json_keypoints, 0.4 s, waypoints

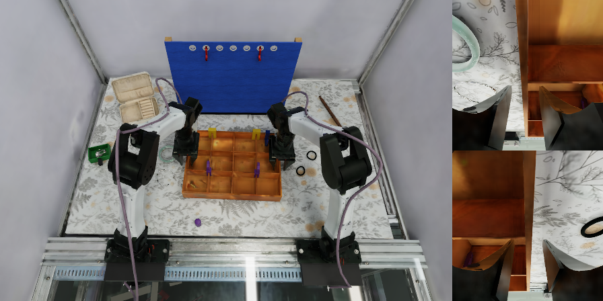R 302 -171 32, -1 0 -100, -4 -100 0, 36. L 319 168 34, -1 0 -100, -5 -100 0, 36. Camera -176 25 981, 50 0 -87, 0 -100 0
{"right": {"points": [303.6, -171.9, 151.5, 303.3, -143.3, 31.6, 301.0, -199.6, 31.4]}, "left": {"points": [319.9, 167.7, 154.0, 317.6, 140.3, 33.9, 320.1, 196.0, 34.1]}}

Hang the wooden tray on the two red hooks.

{"right": {"points": [300.6, -171.5, 169.0, 299.5, -161.2, 49.0, 298.6, -181.2, 49.0]}, "left": {"points": [316.8, 167.5, 170.6, 315.4, 158.0, 50.6, 316.3, 178.0, 50.6]}}
